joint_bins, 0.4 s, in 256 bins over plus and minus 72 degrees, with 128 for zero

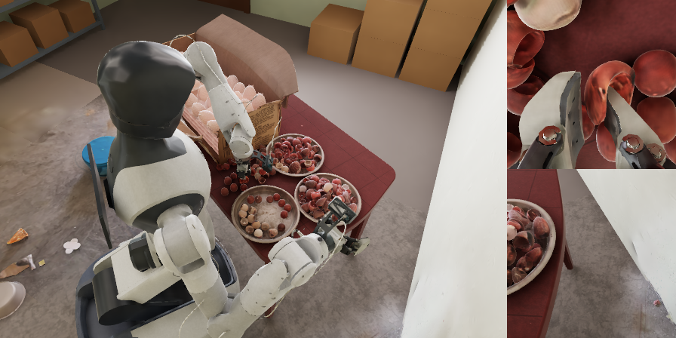R joints -80 -58 120 -130 -35 -7 77, 458 -344 288, 93 25 -27, 26 -97 -3, 126. L joints 158 60 -137 -118 -36 37 -42, 314 148 28, 4 6 -100, -49 -87 -7, 12. Camera 3 -717 1123, 25 61 -75, 93 -38 0

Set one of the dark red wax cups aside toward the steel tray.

128 128 128 128 128 128 128 255 125 131 132 128 123 125 132 51
